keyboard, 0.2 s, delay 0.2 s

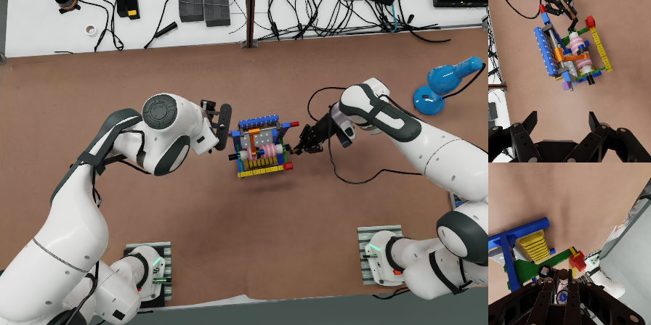R 207 997 190, -65 58 -50, 17 -53 -83, 18. L -103 826 229, 19 97 17, -19 21 -96, 88. Camera 1203, 0 99 14, 100 0 0

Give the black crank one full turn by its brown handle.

R> f11 s1 x18
